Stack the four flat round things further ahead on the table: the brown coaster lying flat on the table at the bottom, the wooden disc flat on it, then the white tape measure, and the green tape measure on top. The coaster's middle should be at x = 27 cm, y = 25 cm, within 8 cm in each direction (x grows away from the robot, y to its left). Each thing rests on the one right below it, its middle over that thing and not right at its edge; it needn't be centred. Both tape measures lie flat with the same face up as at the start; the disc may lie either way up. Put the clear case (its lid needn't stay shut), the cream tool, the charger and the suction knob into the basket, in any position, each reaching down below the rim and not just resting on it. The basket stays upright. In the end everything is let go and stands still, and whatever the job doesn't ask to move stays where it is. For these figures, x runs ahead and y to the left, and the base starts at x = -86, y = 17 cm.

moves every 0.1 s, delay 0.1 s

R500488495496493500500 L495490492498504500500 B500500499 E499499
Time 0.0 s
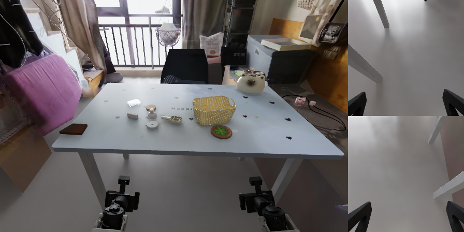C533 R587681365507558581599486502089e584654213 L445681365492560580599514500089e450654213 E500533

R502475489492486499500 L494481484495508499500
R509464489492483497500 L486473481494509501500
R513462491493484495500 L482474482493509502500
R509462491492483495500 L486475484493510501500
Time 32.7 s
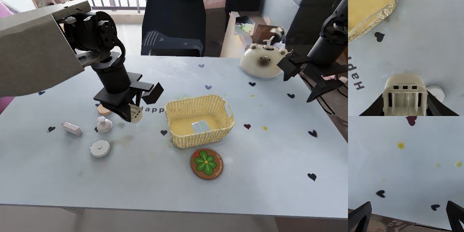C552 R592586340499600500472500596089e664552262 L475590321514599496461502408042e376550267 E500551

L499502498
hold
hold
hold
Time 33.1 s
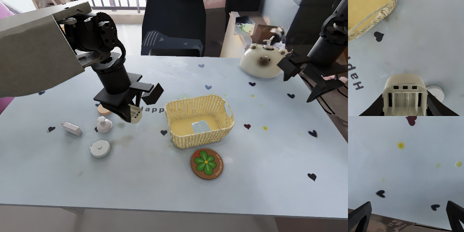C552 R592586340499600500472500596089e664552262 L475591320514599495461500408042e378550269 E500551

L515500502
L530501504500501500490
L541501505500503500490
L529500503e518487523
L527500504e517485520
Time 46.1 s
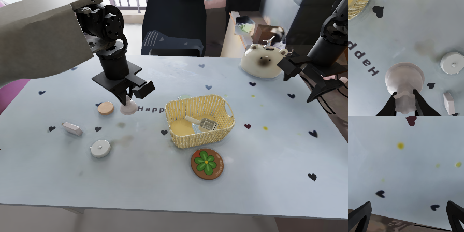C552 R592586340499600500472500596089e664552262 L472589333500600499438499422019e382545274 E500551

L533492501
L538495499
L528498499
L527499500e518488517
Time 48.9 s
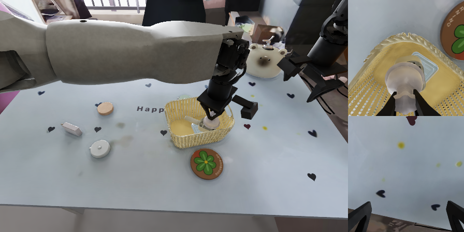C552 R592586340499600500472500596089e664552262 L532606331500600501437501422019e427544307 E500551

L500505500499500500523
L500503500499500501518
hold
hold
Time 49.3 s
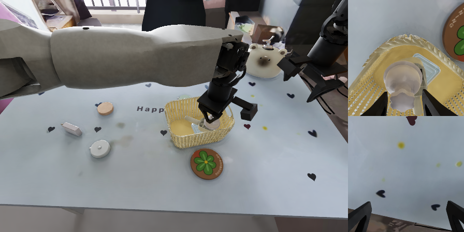C552 R592586340499600500472500596089e664552262 L533607331500600500437500422040e427546307 E500551

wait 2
L499494501
L500488501
L500473501
L500462501
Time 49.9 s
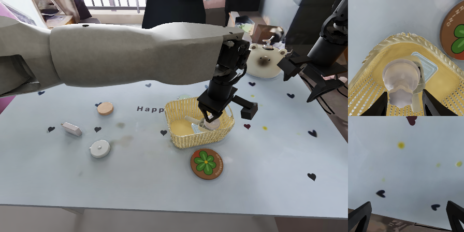C552 R592586340499600500472500596089e664552262 L532604330499600499437498422040e427544307 E500551

L501471503
L501489503
hold
L498506499
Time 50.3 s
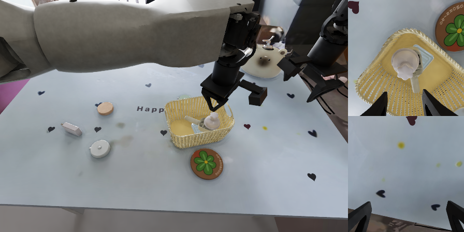C552 R592586340499600500472500596089e664552262 L533594331500600501437500422040e427539307 E500551

L499503500
hold
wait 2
L486500500500499500500
L470499499500498500500
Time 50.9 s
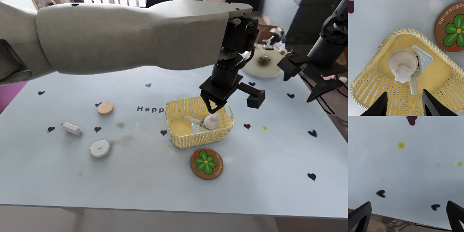C552 R592586340499600500472500596089e664552262 L532595331500600500437500422040e424540306 E500551

L460498500500497499500
L472499501
L473499501500497500500
L470499499
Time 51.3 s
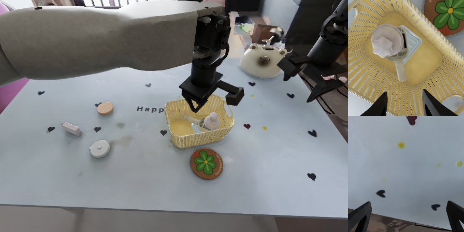C552 R592586340499600500472500596089e664552262 L519595331501600500441500420040e414540301 E500551

L463499498501498500500
L472498501
L473497502501497500500
L470497500
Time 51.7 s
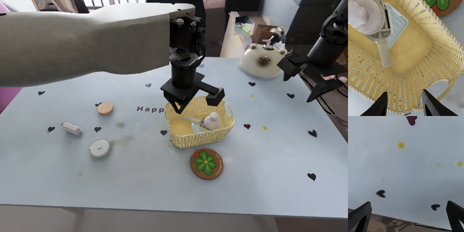C552 R592586340499600500472500596089e664552262 L508596331501600500443500418040e404541295 E500551

L463497499500498500500
L472498501501497500500
L473498501501497500500
L469498498
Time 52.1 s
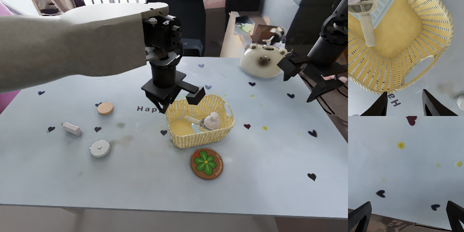C552 R592586340499600500472500596089e664552262 L496595331501600500445500417040e395541288 E500551

L463498499501498500500
L472497501501497501500
L473497501501497501500
L471498499501498500500e481508480
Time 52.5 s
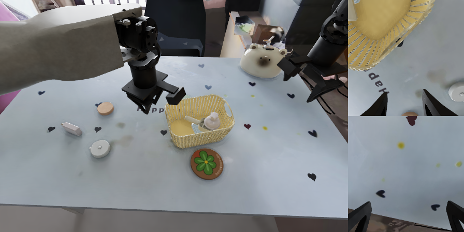C552 R592586340499600500472500596089e664552262 L484595330500600500447500415040e387542280 E500551

L463498499e476510474
L472501500
L473503499499497500500
L470502498
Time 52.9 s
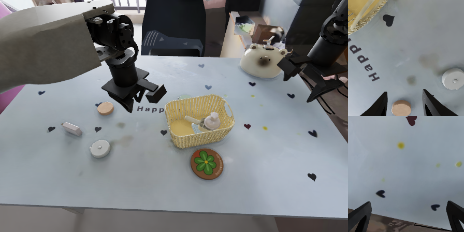C552 R592586340499600500472500596089e664552262 L473594330500600501449501414040e380544272 E500551

L463501498500497500500
L472501499500496500500
L473501499500497500505
L470501499500499501505
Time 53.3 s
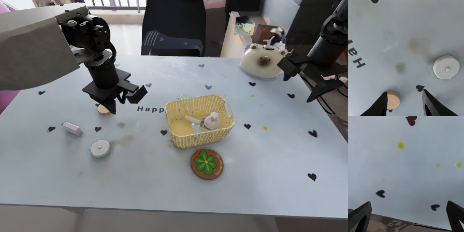C552 R592586340499600500472500596089e664552262 L461595330501600500452500412042e374545263 E500551

L463502499501498501500
L473502499e489510480
L474503499500497500500e490511481
L470508498
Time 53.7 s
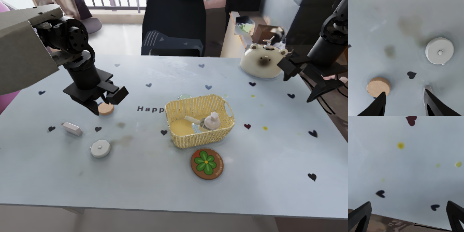C552 R592586340499600500472500596089e664552262 L450594330500600502454501411044e370547255 E500551

L463511497499497500500
L472506499500496500500
L473505500500497500500
L470507500500498500500
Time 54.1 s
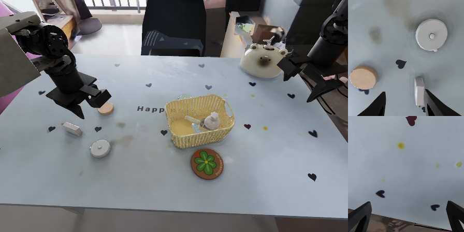C552 R592586340499600500472500596089e664552262 L438598329500600499456499410044e366550247 E500551

L464508500
L472506499500497500500
L476506499500497500500
L479506500
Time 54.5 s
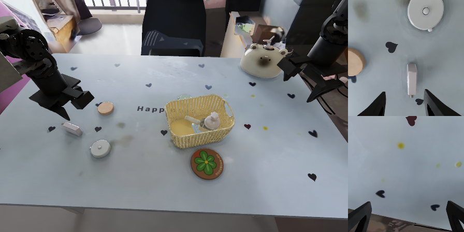C552 R592586340499600500472500596089e664552262 L427600329500600500459500409044e364550241 E500551

L479506500500498500500
L480505499
L484504499
L488503500
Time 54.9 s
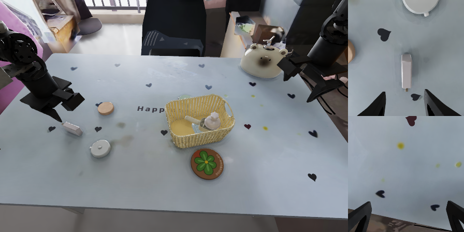C552 R592586340499600500472500596089e664552262 L421602329501600500460500409044e363551238 E500551

L490503500501499501500
L494502500
L497504500
L499507500
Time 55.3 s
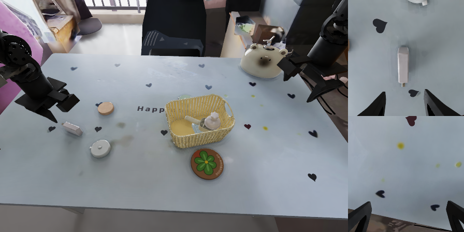C552 R592586340499600500472500596089e664552262 L418603329500600500460500408044e362551236 E500551

L500509500
L500509500
L499505500
hold
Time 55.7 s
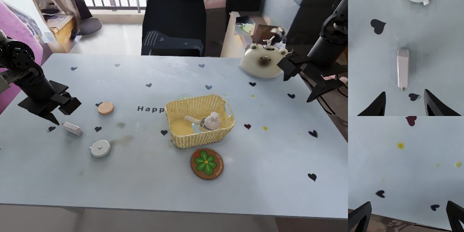C552 R592586340499600500472500596089e664552262 L418606329500600500460500408044e362552236 E500551

hold
hold
L500511501
L501523502500502500500
L500531499
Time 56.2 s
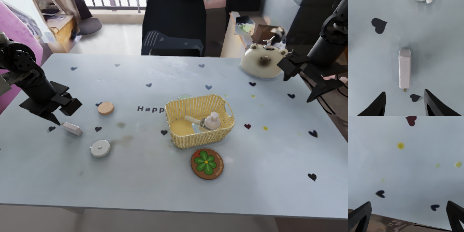C552 R592586340499600500472500596089e664552262 L418609329500600501460501408044e362552236 E500551

L500532498
L501522499
L500514500e501510500
L500508500e501509500
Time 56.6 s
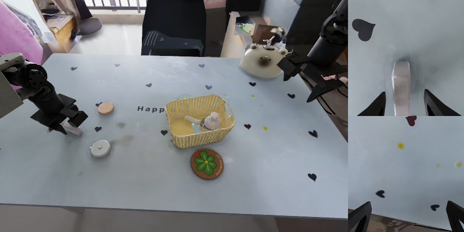C552 R592586340499600500472500596089e664552262 L417619329500600500459500409044e362554236 E500551

L500509499
L500512496
L500509497
L501502500500500500460
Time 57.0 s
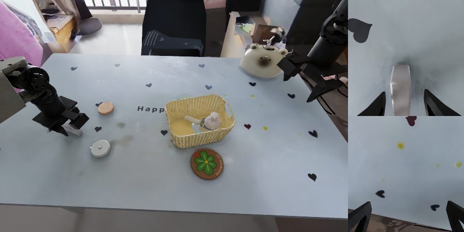C552 R592586340499600500472500596089e664552262 L417622328500600499459499409044e362556236 E500551

L501499501500500500460
L501499501500500500470
L501500501500500500485
L501500501500500500484
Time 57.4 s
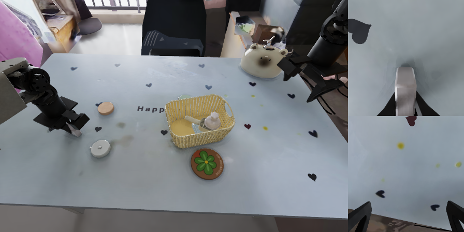C552 R592586340499600500472500596089e664552262 L417621329500600499459499409018e362556236 E500551

L500500500500500500483
L500499500500500500483
L500493500
L500488500
L501468501
L501450502
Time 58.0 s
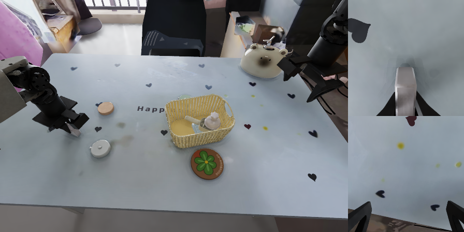C552 R592586340499600500472500596089e664552262 L417618328499600497459497409018e362555236 E500551

L501462504
L501484503
L501501498
L501504497
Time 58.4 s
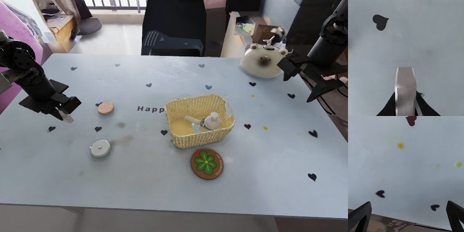C552 R592586340499600500472500596089e664552262 L417607330499600500460500409018e362554236 E500551

hold
hold
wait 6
L520487499500505500490
L541475497500510500490
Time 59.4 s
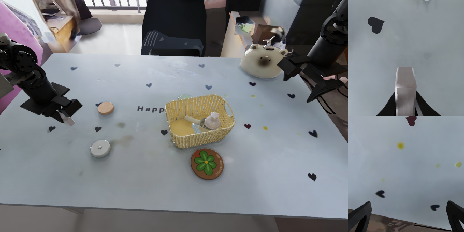C552 R592586340499600500472500596089e664552262 L418607328499600499458498409018e363553239 E500551

L554468499501513499490
L558466502502514499490
L547476500501512500490
L540484499501510500490
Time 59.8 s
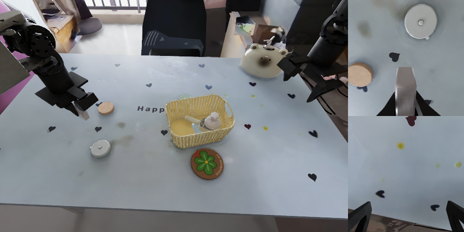C552 R592586340499600500472500596089e664552262 L439595328500600500442500418018e366552248 E500551

L537487499500509500490
L525491499500506500490
L526494500501506500490
L532495499500508501490e512487522
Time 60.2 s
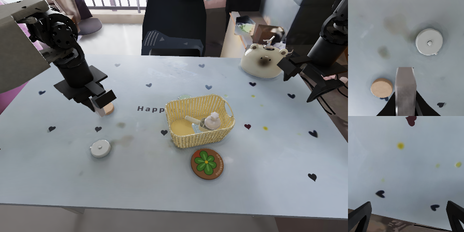C552 R592586340499600500472500596089e664552262 L450592327500600500435500424018e370550257 E500551

L538495499500510501490e515484527
L530492501501508500490
L531493501502507500490
L532497500501508500490
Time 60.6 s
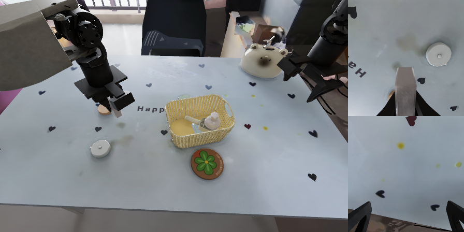C552 R592586340499600500472500596089e664552262 L463590327500600500427500432018e375546265 E500551

L537500499500510500490
L529501499500507500490
L529501498500507500490e515490520
L532501498500508500490e518488522
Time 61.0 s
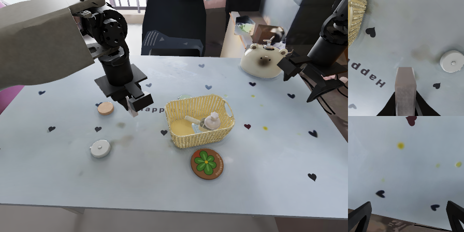C552 R592586340499600500472500596089e664552262 L474591326500600499420500439018e381545274 E500551

L537498499501509500490
L530496501501507500490
L528498500500507500490
L531499500500508500490
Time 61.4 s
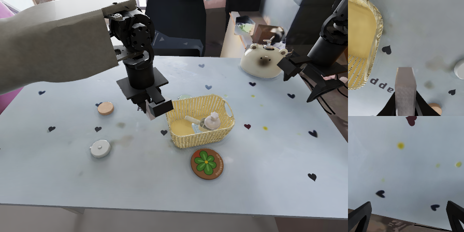C552 R592586340499600500472500596089e664552262 L487591325500600499414500449018e389542282 E500551

L537500500501509500490
L529500499500507500490
L528504499500507500490e521493518
L530508500500508500490e524494519
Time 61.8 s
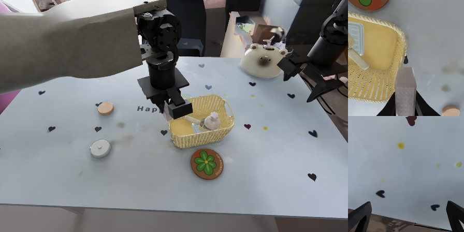C552 R592586340499600500472500596089e664552262 L499590324501600500409500458018e397541290 E500551

L535509500501509501490
L527505499501507501490
L519516500500504500490
L512528502500503500490
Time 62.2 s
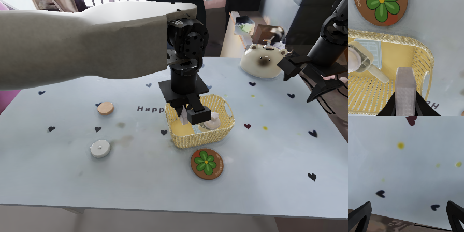C552 R592586340499600500472500596089e664552262 L510593323500600500405500467018e405541296 E500551

L513537501500503500490
L509527498
L506525498
L502530502e502527501
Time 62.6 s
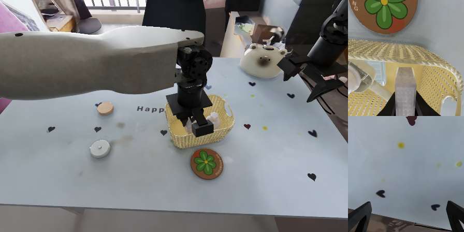C552 R592586340499600500472500596089e664552262 L513606323500600499405500470018e407547297 E500551

L500537503e501534500
L499534497
L498525496
L500515501
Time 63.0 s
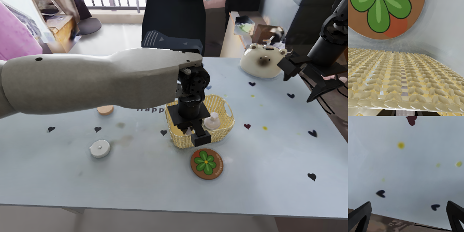C552 R592586340499600500472500596089e664552262 L512618322499600498405499470018e408555297 E500551

L501508504e501514499
L500507502e501515499
L500508499499500501518
L499506499499500501518
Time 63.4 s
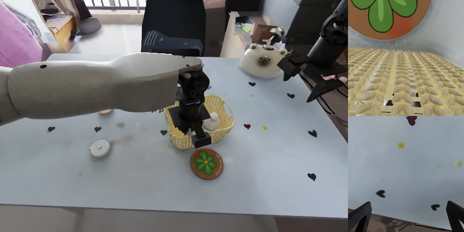C552 R592586340499600500472500596089e664552262 L513618324501600500405501470019e408558297 E500551

L499502502500500500516
L499502502
L499502501
hold
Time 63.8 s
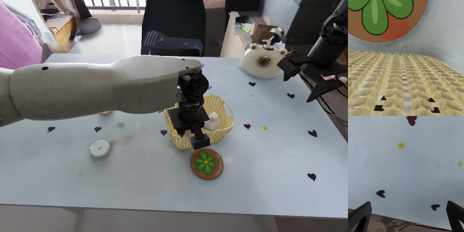C552 R592586340499600500472500596089e664552262 L513619324500600500405500470034e408558297 E500551

L500502501
L500496501
L500490501
L500471502
L500457502
L500447505
L500447503
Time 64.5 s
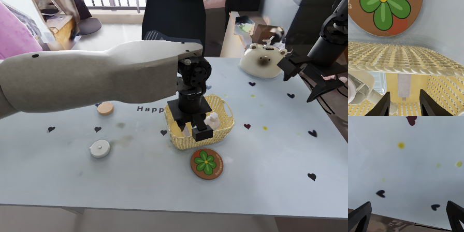C552 R592586340499600500472500596089e664552262 L513604324500600499405500470034e408553298 E500551

L499470501
L500491502e500485500
L499503500e500491500
L498502500
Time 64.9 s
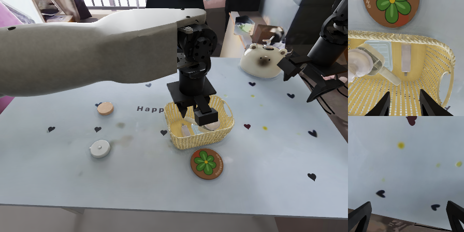C552 R592586340499600500472500596089e664552262 L513597324500600500405500470034e408547298 E500551

L500498501
hold
hold
hold
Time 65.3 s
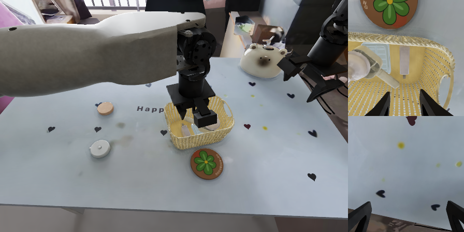C552 R592586340499600500472500596089e664552262 L513597324500600500405500470034e408546298 E500551

L507501487500498500516
L515502475500496500516
L517502471500497501509
L519502470500498500516e514488508
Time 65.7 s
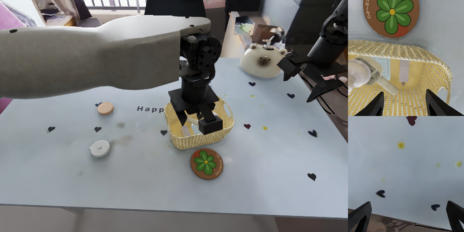C552 R592586340499600500472500596089e664552262 L516597317500600500406500465049e410545299 E500551

L520502469500497500515e515486508
L516500473501497501509
L518504473501498500516
L518510471500497500515
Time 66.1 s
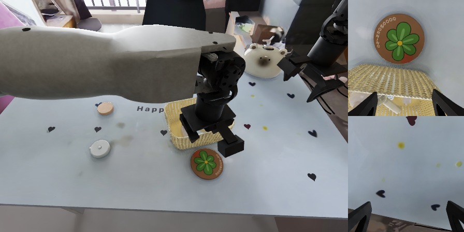C552 R592586340499600500472500596089e664552262 L523598306500600500408500460070e415543302 E500551

L516511473500497500508
L514513476500498500514
L511514481500499500513e514503506
L509513485500499500508e512503505
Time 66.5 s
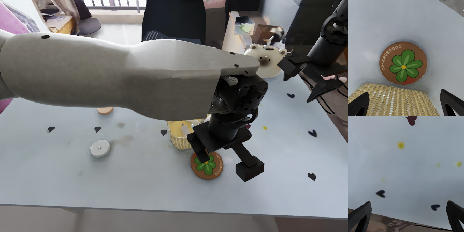C552 R592586340499600500472500596089e664552262 L529602297500600500410501457088e421544305 E500551

L507510488
L507508490
L506507492500499500500
L504505494
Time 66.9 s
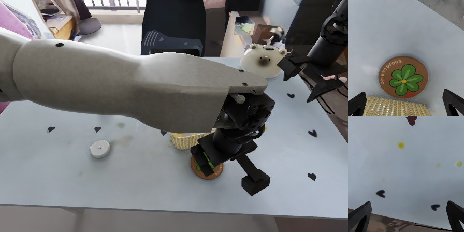C552 R592586340499600500472500596089e664552262 L531605293500600500410500456089e423545306 E500551

L502506497
L501509499
L501510500
L501510499
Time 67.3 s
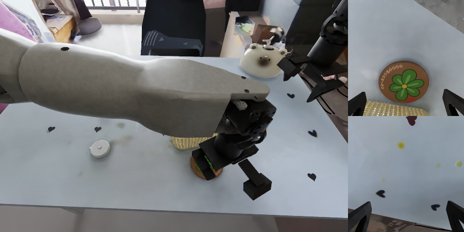C552 R592586340499600500472500596089e664552262 L531608292500600500410500456089e424546306 E500551

L501506500
L501503500
hold
hold
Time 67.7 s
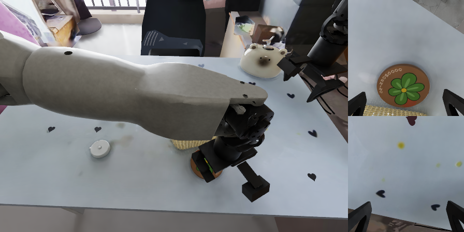C552 R592586340499600500472500596089e664552262 L532609291500600500410500456089e425548306 E500551

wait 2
L501512502
L501523503
L499519500
L500517500e500522499
L501516501e500524498
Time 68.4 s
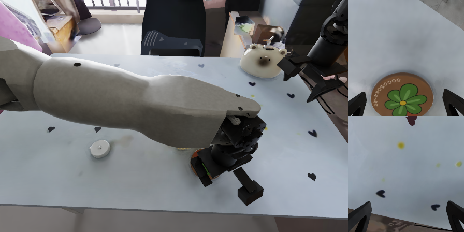C552 R592586340499600500472500596089e664552262 L532616292500600501410500456089e425552306 E500551

L500518500
L497514496
L500509500
L501507502e500516498
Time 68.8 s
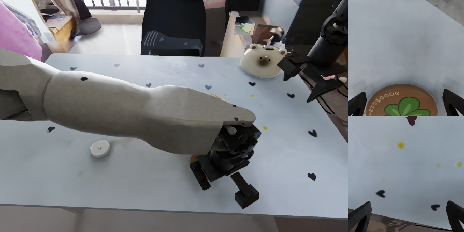C552 R592586340499600500472500596089e664552262 L531622291500600500410500456089e425558306 E500551

L500507502e499518497
L499508499
L498506501
L497502505
